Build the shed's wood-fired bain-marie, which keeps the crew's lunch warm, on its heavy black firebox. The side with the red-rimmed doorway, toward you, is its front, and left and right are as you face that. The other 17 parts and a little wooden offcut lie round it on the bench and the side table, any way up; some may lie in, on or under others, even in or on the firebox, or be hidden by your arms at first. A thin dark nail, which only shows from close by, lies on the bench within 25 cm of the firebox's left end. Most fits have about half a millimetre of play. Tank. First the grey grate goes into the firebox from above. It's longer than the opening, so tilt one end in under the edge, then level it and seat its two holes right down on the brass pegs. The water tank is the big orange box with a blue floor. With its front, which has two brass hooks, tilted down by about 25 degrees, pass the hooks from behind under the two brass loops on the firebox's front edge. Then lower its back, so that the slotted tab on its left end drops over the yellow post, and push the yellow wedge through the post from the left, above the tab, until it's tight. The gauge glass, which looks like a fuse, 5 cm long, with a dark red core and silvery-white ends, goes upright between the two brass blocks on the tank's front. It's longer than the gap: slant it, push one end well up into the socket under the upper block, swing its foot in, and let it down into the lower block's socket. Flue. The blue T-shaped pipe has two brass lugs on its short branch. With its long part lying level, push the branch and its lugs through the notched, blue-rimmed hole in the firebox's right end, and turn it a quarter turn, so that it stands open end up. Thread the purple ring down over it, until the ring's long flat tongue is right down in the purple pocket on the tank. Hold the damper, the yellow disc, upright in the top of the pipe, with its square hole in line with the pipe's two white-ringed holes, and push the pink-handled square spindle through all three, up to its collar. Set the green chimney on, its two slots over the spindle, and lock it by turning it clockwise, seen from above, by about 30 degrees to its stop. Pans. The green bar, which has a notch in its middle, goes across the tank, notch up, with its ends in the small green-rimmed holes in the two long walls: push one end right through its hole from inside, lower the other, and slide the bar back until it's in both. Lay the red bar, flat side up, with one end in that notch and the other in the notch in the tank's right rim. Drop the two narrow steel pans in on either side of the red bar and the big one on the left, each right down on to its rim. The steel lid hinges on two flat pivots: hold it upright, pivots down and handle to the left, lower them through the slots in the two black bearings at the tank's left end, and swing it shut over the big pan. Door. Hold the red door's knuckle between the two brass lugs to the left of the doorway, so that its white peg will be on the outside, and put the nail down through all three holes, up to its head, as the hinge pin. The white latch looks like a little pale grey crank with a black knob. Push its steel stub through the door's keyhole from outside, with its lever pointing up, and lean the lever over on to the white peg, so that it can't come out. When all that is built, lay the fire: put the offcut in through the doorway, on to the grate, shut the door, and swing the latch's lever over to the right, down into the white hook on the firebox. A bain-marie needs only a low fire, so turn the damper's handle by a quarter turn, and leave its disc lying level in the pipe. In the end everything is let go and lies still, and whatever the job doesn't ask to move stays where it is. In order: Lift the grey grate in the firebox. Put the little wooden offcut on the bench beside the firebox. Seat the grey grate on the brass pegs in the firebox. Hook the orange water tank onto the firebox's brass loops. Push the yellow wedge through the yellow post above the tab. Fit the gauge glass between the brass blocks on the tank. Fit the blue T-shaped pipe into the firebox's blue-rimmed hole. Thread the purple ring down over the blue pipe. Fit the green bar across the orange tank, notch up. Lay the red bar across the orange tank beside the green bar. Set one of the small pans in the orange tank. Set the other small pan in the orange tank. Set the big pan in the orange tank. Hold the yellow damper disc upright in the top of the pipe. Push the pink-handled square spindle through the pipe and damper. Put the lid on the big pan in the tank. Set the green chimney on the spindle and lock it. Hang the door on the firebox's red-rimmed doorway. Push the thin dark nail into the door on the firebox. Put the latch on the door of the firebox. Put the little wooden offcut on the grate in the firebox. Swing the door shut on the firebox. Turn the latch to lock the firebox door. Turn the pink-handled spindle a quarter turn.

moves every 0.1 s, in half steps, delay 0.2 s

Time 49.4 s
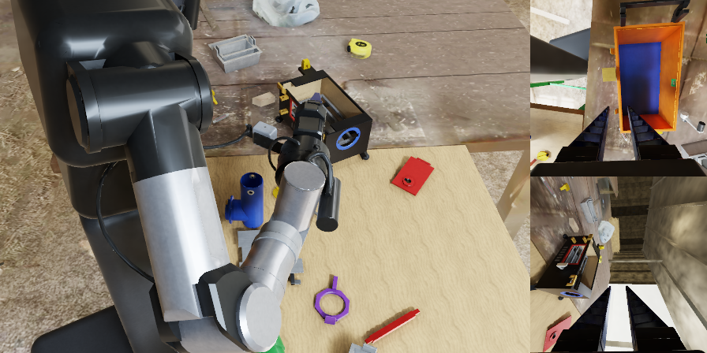C546 R524662457512507599503400507029e485645327 L436700504475597494475500597036e403598539

R496510496504514516500
R496508496506512513500
R500510496506514517500
R500512496504514518500
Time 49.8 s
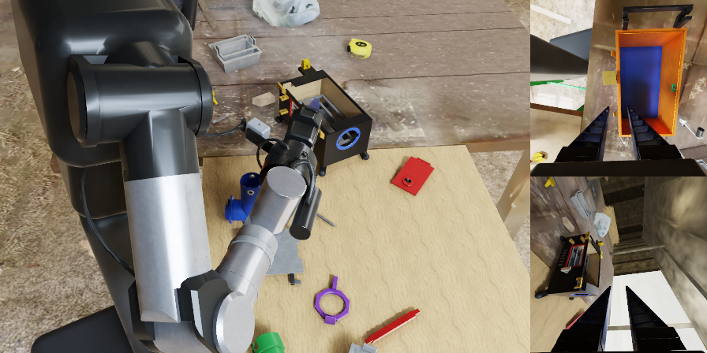C546 R524665456523506597516401502029e477648328 L435700504475596493473500596036e403598539

R498506500503508508500
R496504500503508508500
R500508498503512512500
R498510498506512515500
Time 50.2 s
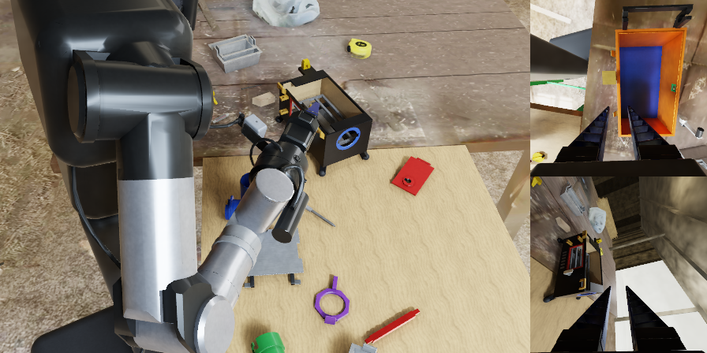C546 R524667456530505595525403498029e471650329 L435700504475596493473500596036e403598539

R498508498506510513500
R500506498501506506500
hold
hold
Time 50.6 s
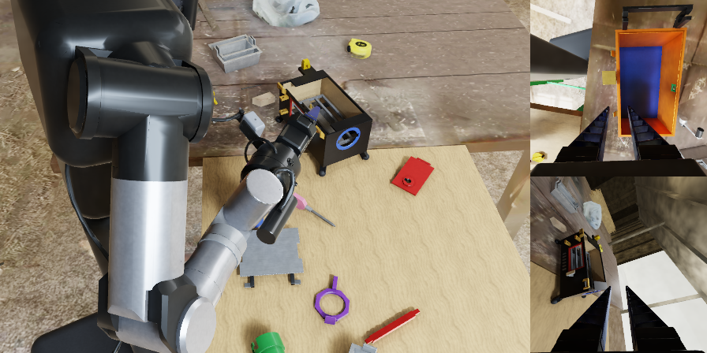C546 R524668455538506592533406492029e465652331 L435700504475596493473500596036e403598539

hold
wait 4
L498516498
L494532497
L489540495500500500500
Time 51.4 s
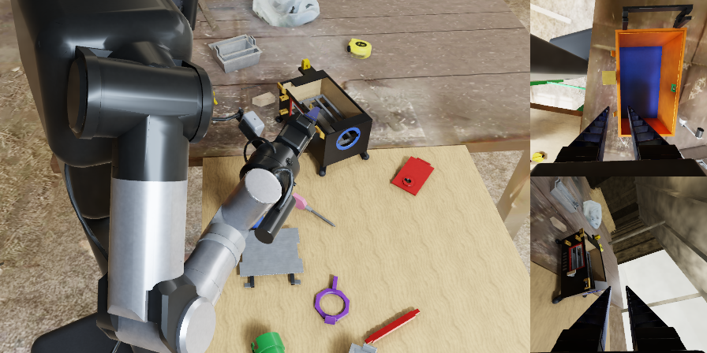C546 R524669455538506592533406493029e465652331 L435701504475597493473500596036e403599539

L489540495
L489540495
L489536495
L492524497
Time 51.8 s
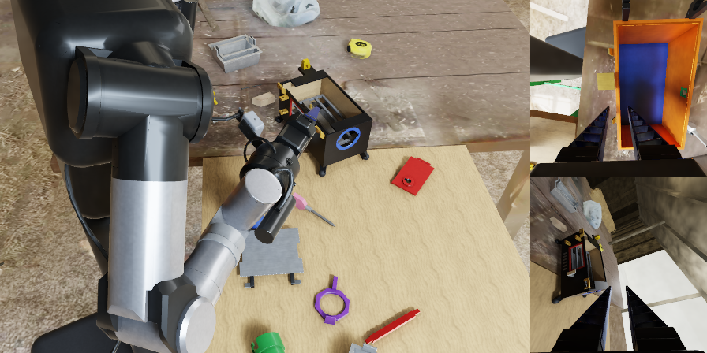C546 R524669455538506592533406493029e465652331 L433709504475597493473500596036e403603538

L494520497e489526493
L496520496e487528493
L498516496
L498512498
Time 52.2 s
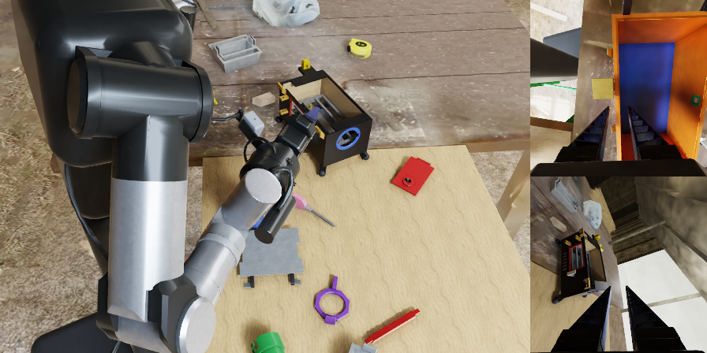C546 R524669455538506592533406493029e465652331 L432714503475597493473500596036e402608538

L500512500
L500508498
L498508498
L498510496
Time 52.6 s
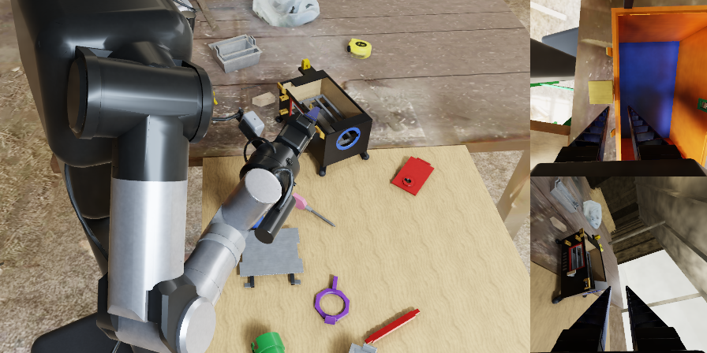C546 R524669455538506592533406493029e465652331 L431716503475597493473500596036e401610537

L498508496e491516495
L500506498502500500500e489516493
L502504500
hold
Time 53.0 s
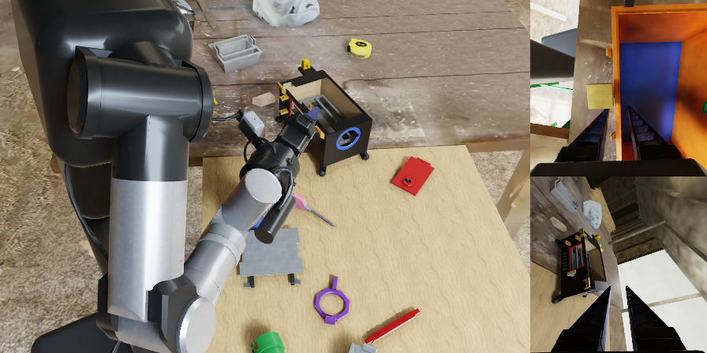C546 R524669455538506592533406493029e465652331 L431718503475597493473500596036e400612537

hold
hold
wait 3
L500500500500500500465
L500500500500500500465
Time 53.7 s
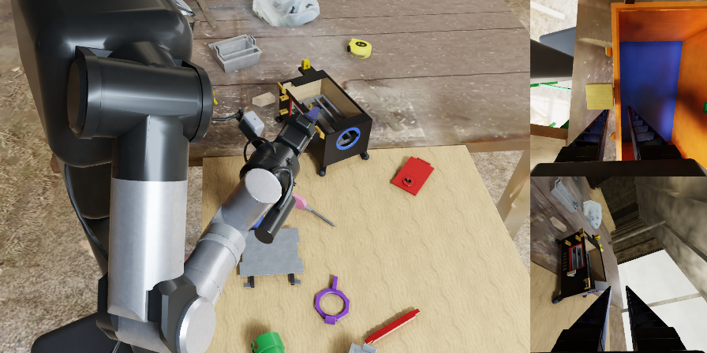C546 R524669455538506592533406493029e465652331 L431718503475597494473499596036e400613536

L500500500500500500479
L500500500500500500494
L500500500500500500494
L500500500500500500494
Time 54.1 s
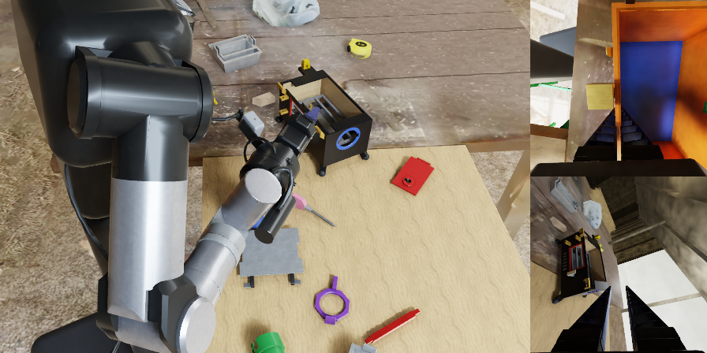C546 R524669455538506592533406493029e465652331 L431718503475597494473499596007e400613536

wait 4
L500478500
L500456500
L518432502504508498494
L538420500505514495494
L564424493509524493494e533514504
L579432491513532492494e554546500
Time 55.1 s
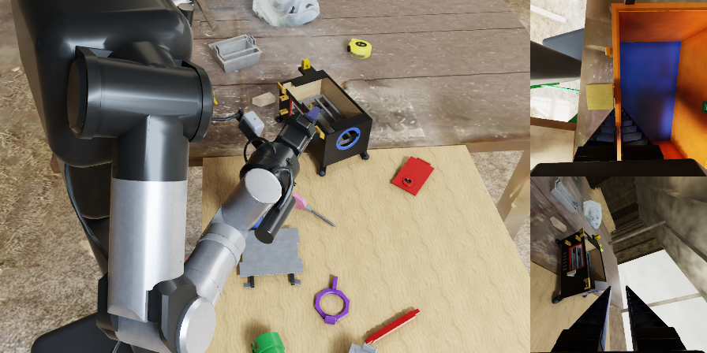C546 R524669455538506592533406493029e465652331 L432708502475597496476498597007e401609537

L593440485513534490494
L591446487515534492494
L581456488513530492494
L571464490511528495494
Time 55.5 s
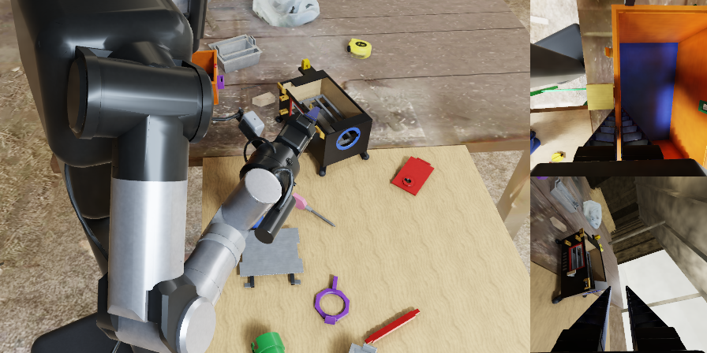C546 R524669455538506592533406493029e465652331 L445696501478597508494491599007e410614538

L556472495510522497494e572484494
L560474493509522495494e572472494
L564472497511526495494
L558476495509522495494
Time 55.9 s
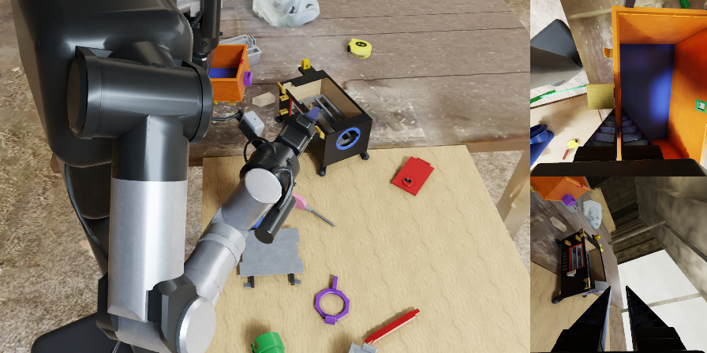C546 R524669455538506592533406493029e465652331 L460689498485597518513484598007e428618535

L558478497511520495494
L566478494513526494494e566468480
L558480495509522495494e556458483
L556480497512522497494
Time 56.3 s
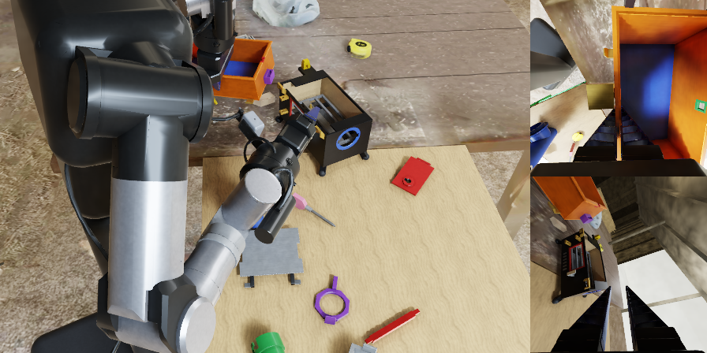C546 R524669455538506592533406493029e465652331 L473684496493596528531475592007e442616532

L566480494514524496494
L560480493509520495494
L556482497509520495494e538456481
L566482496513524494494e544450477
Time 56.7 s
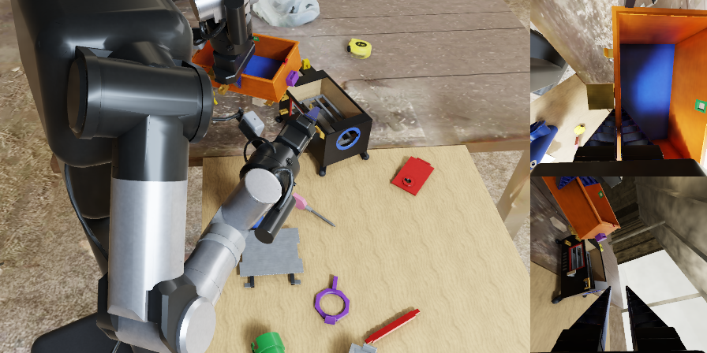C546 R524669455538506592533406493029e465652331 L486680494501593535545468583007e453610527

L560482497511520495494
L558488495509520495494
L568488496513526494494
L558488495511520493494e529460476
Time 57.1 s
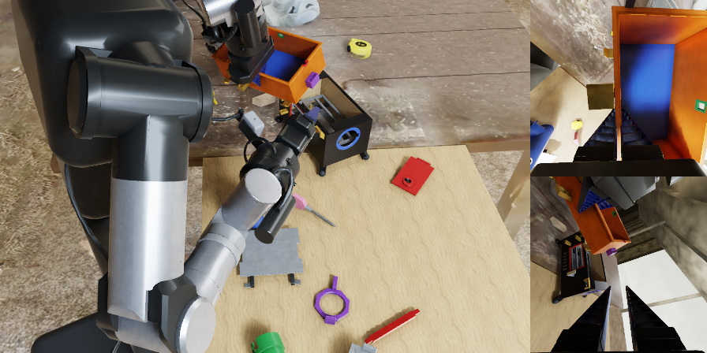C546 R524669455538506592533406493029e465652331 L497678492510591541557461573007e460604522

L556492495509520493494e527454477
L568494498513526494494
L560494497511520495494
L548496496509516495494
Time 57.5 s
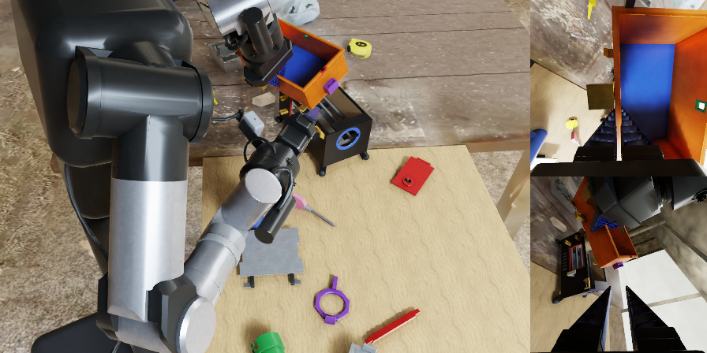C546 R524669455538506592533406493029e465652331 L509677490521587544567454559007e465599518

L548498498509516495494e516480480
L546496497507514495494e516476480
L536494502508512497494
L528494501506508497494
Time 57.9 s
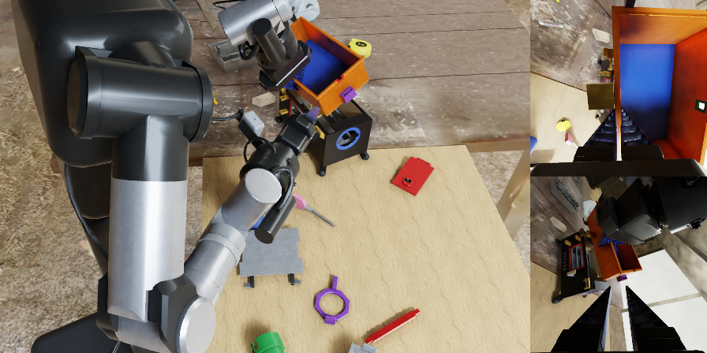C546 R524669455538506592533406493029e465652331 L519678488529584546572450547007e469597513

L522500501504506496494
L518504502504506496494
L512506503
L510506501502502500494e507492491
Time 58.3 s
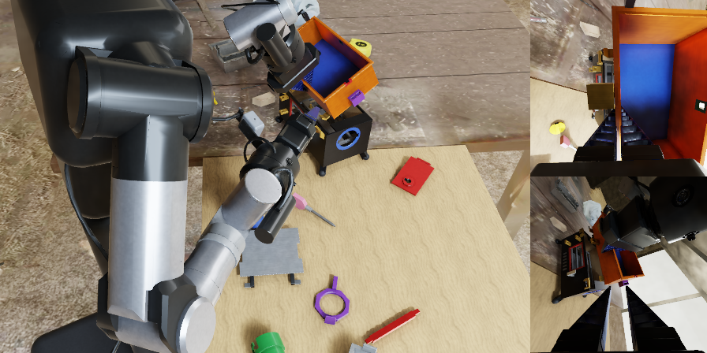C546 R524669455538506592533406493029e465652331 L524678488533582546574447541007e471596511

L512504503504504498494e507490491
L514500502504504498494
L514500502
L510498503
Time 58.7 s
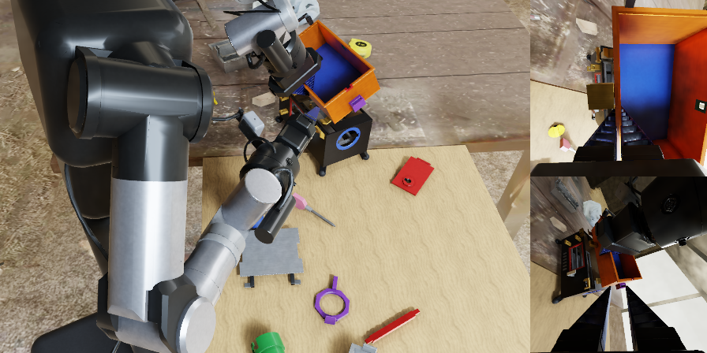C546 R524669455538506592533406493029e465652331 L525681487534582546576447539007e472596510

L506494503
L506492503
L506492503
L504494504
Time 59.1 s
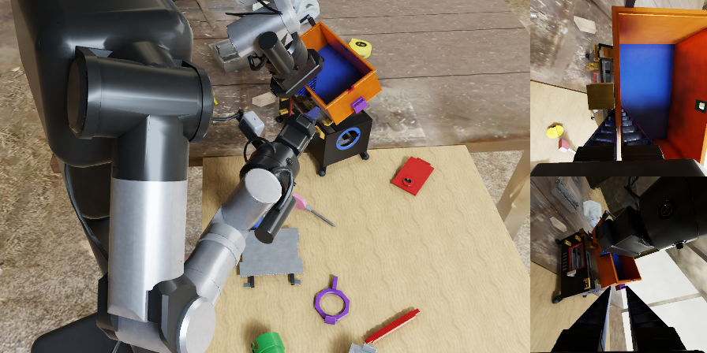C546 R524669455538506592533406493029e465652331 L526681487534582546576447538007e472597510

L506494503
L506492503
L504492504
L506494503
L506494503
L506492503
L504492504
L504494504
L504500504
L505508505504500498494
L504506504
L502506504
L505504505
L502506504504498500494
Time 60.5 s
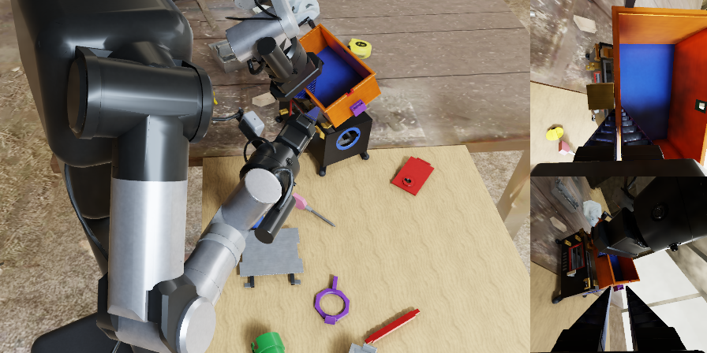C546 R524669455538506592533406493029e465652331 L525683487535581547576446537007e472598509

L504504504
L504506504
L505506505
L504502504
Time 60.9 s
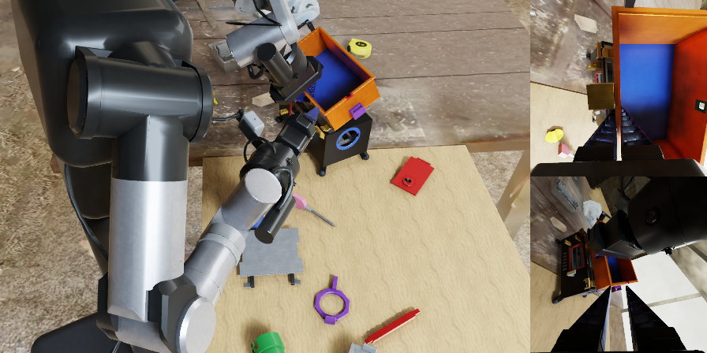C546 R524669455538506592533406493029e465652331 L525684487534581548576446537007e473599508

L505496505
L506494503
L506494503
L506494503
L504494504
L504494504
L504494504
L504496504
L504496504
L504496504
L504496504
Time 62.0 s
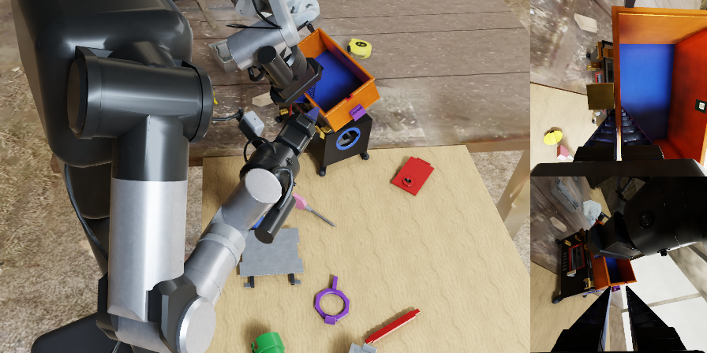C546 R524669455538506592533406493029e465652331 L525686487534581548575446537007e473600508

L502496504
L502496502
L502496502
L500498502
L498500500
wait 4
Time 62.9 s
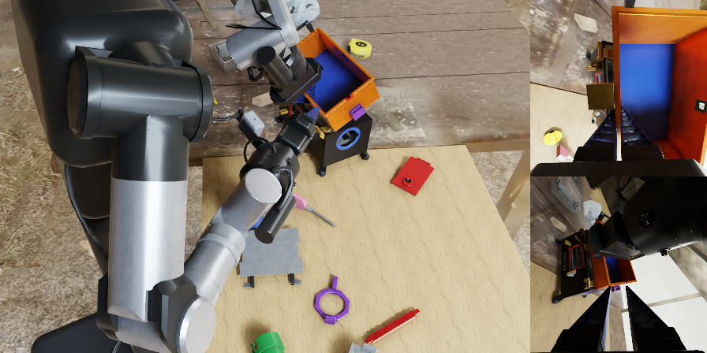C546 R524669455538506592533406493029e465652331 L525686487534581548575446537007e473600508

L498500498
L494500497
L491500495
L492500497
L492500497
L492502497
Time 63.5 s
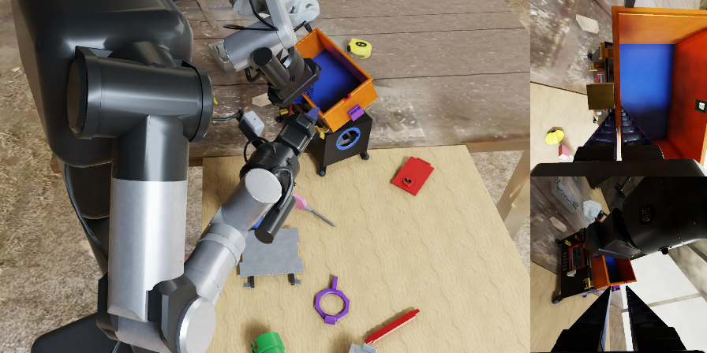C546 R524669455538506592533406493029e465652331 L524685487534580548575445537007e473600508

L500500500
L500500500500500500494
hold
hold
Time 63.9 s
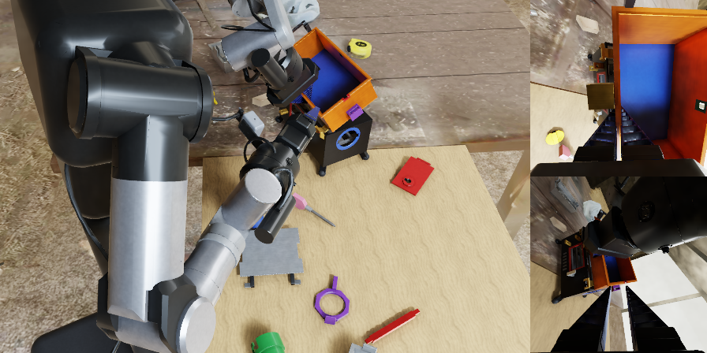C546 R524669455538506592533406493029e465652331 L524685487535580549575445537007e473600508

hold
hold
L496502498
L492502497
L491504495
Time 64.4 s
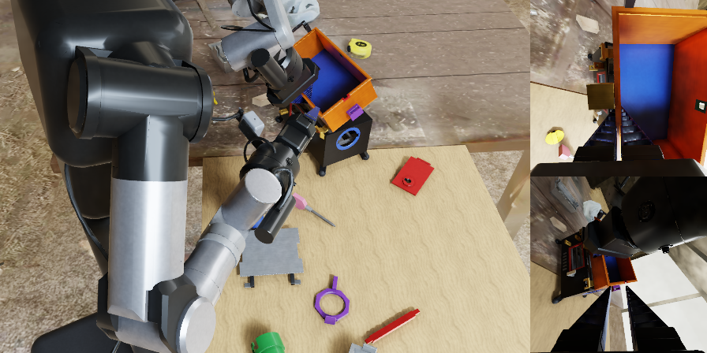C546 R524669455538506592533406493029e465652331 L524685487535580549574444537007e473600508

L500500500
L500500500500500500494
hold
hold
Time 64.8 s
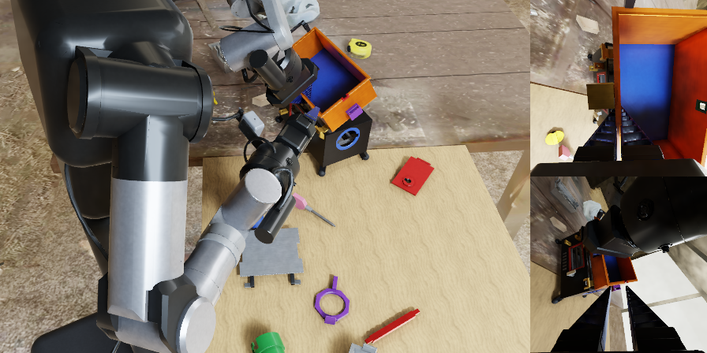C546 R524669455538506592533406493029e465652331 L524685487536580549574444537007e473600508

hold
hold
L496502496
L491502495
L491504495498500504494
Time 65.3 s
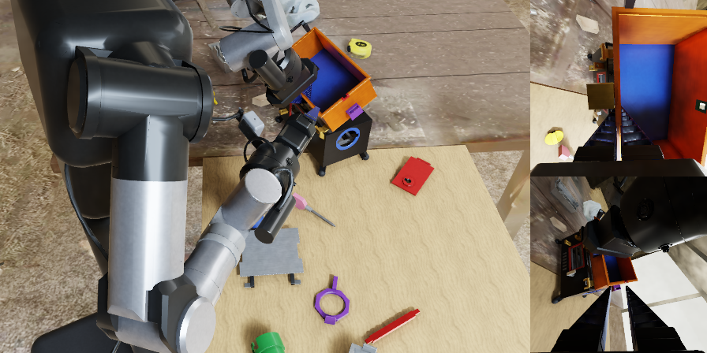C546 R524669455538506592533406493029e465652331 L524685487536579549574444537007e473600508

L489506493
L500500500500500500494
hold
hold
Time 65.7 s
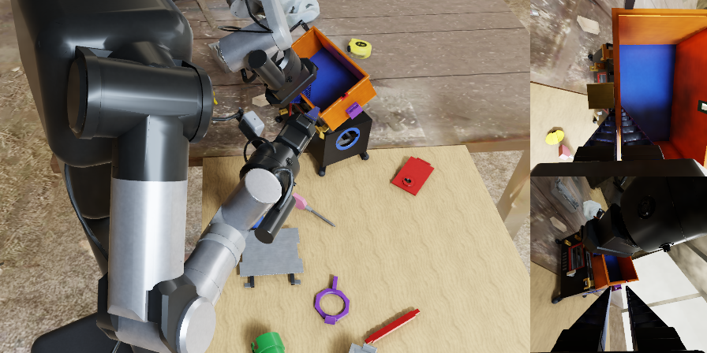C546 R524669455538506592533406493029e465652331 L523685487536579549574444537007e473600508

hold
L496502496
L491504495498500502494
L491504495
L500500500500500500494
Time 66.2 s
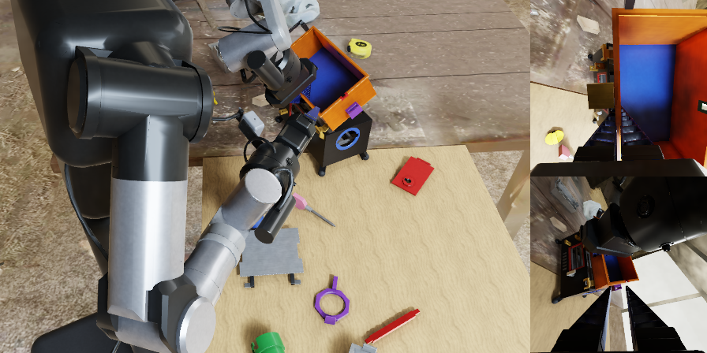C546 R524669455538506592533406493029e465652331 L523685487536579550573443537007e473600508

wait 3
L500502500
L500504500500502504494
L502504500
L502504500500502504494
L502504500
L500506500500500502494
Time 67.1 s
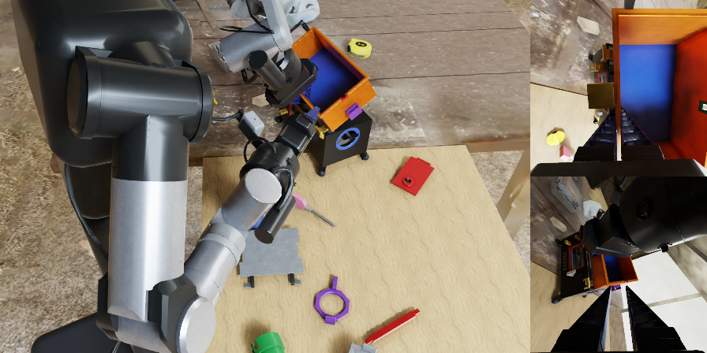C546 R524669455538506592533406493029e465652331 L523685487535580549575444536007e473600507

L500506500e503492494
L502504502498500502494e504490496
L504502502
hold
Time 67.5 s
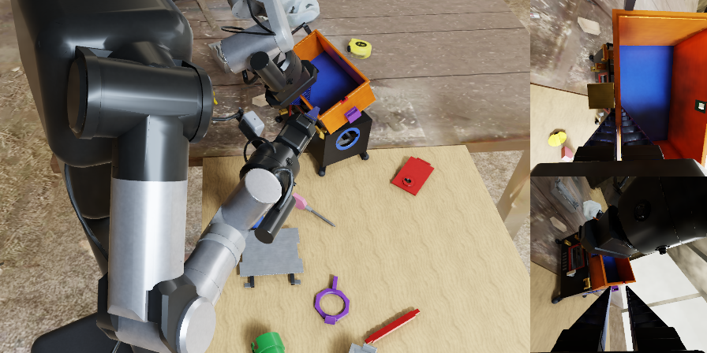C546 R524669455538506592533406493029e465652331 L523686487534580549576446536007e474599507

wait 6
L498504498
L496504496
L494502497
L491504495
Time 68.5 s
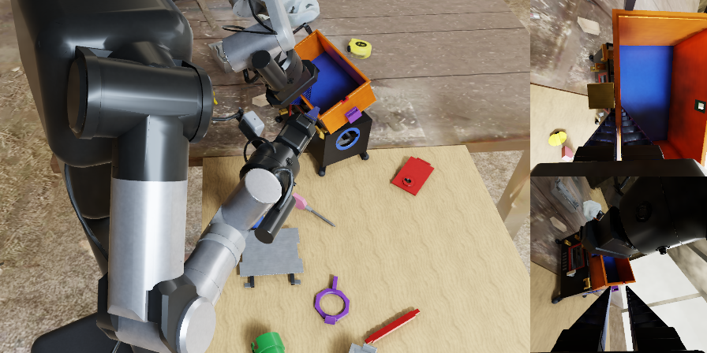C546 R524669455538506592533406493029e465652331 L523686487534580549576446536007e474599507

L491504495
L491504495
L491502495
L492502497
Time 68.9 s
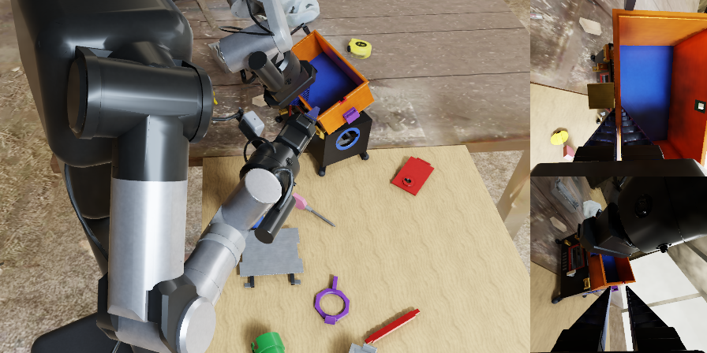C546 R524669455538506592533406493029e465652331 L522686486534580549576446536007e474599507

L494504497
L498504498
hold
hold
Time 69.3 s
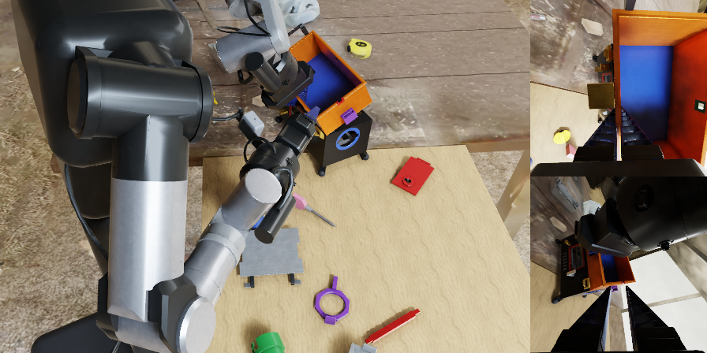C546 R524669455538506592533406493029e465652331 L521686486534580549576446536007e474599507

L500502500496498504494
L500500500495498511494
L502500500493498513494
L502500500493500511494
L502500500493500511494
L502500500493498511494
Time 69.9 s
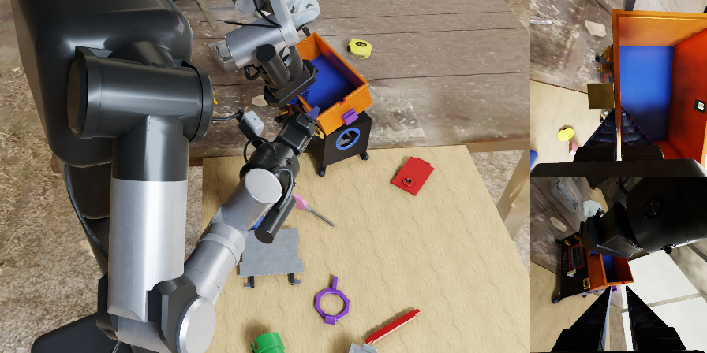C546 R524669455538506592533406493029e465652331 L521686486529583547579451538007e474598507

L502500500493498511494
L502502500491498513494
L502502498491500513494
L500504498491500513494
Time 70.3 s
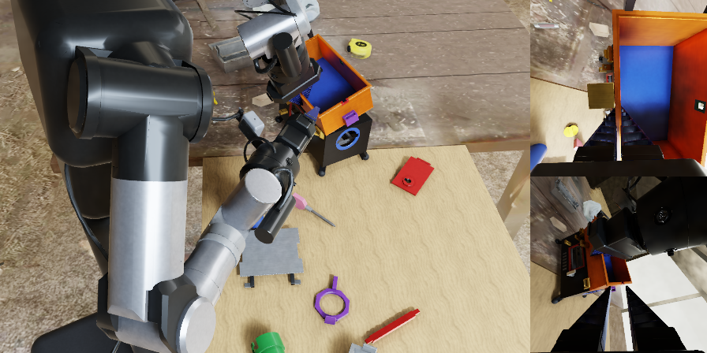C546 R524669455538506592533406493029e465652331 L521686486521588543583461539007e473597508

L500504498493498513494
L502502500493498513494
L502502500491500513494
L504502500491500513494
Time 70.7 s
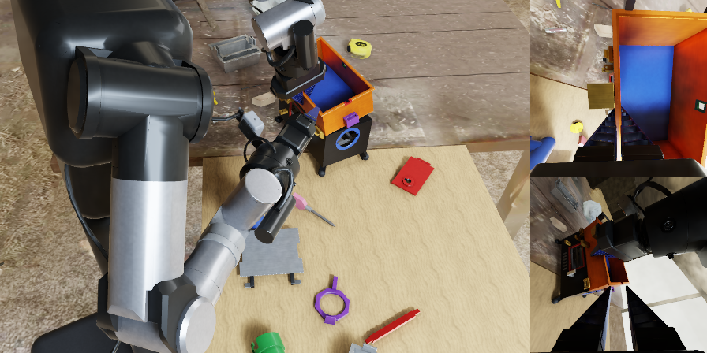C546 R524669455538506592533406493029e465652331 L521686486512591539586471541007e473597507

L504502502495498511494
L504504502495498509494
L502504500495500509494
L502502500495500507494
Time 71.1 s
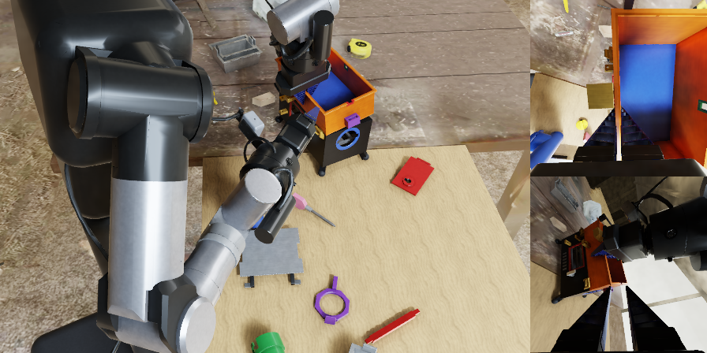C546 R524669455538506592533406493029e465652331 L521686486504593536588480542007e474597506

L504502500495500507494
L504502502495500509494
L504502502
hold
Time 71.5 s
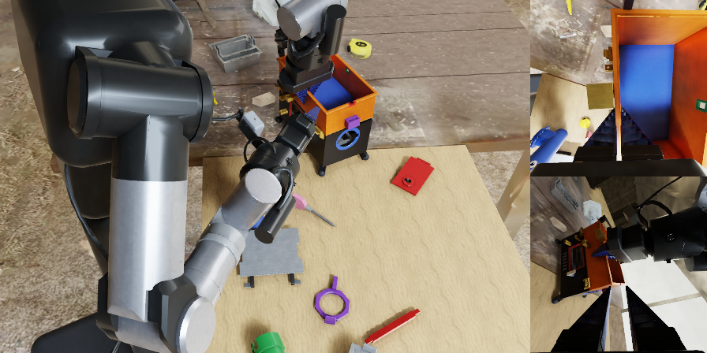C546 R524669455538506592533406493029e465652331 L522686486498595532590487542007e475598506

hold
hold
L502504498498498502494
L500504498497498506494
L502504500495500507494
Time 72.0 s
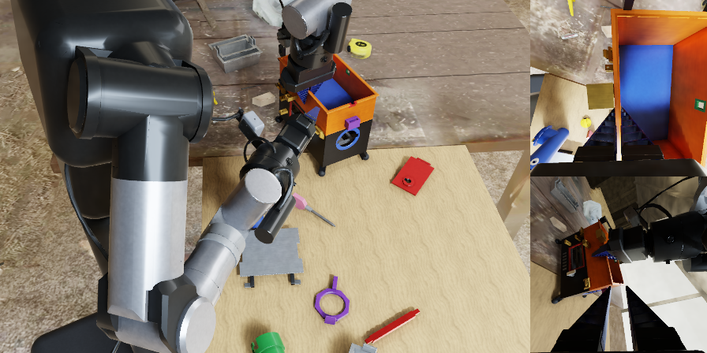C546 R524669455538506592533406493029e465652331 L522686486497595532590489543007e475598505

L504502500495500507494
L504502502
L504502502
L504502502
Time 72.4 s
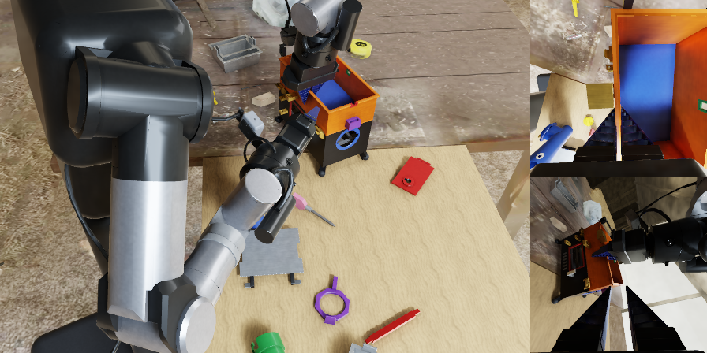C546 R524669455538506592533406493029e465652331 L522686486492595529590495543007e476599503

L504502502
L504502502
L504502502
L504502502
L504502502
L504502502500500498519
L504502502500500498519
L500502500500500500513
hold
